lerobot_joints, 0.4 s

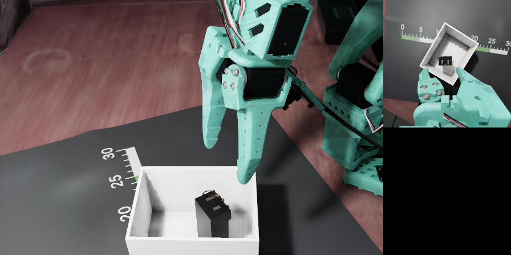R joints -34 -30 19 80 90, 148 105 116, 28 16 -95, 52 -85 1, 44. Camera 133 395 370, 10 -78 -62, -99 -8 -7
{"j1.pos": -33.6, "j2.pos": -29.5, "j3.pos": 19.5, "j4.pos": 80.0, "j5.pos": 90.2, "grip.pos": 39}

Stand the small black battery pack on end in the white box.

{"j1.pos": -33.7, "j2.pos": -30.4, "j3.pos": 18.6, "j4.pos": 81.0, "j5.pos": 90.3, "grip.pos": 40}
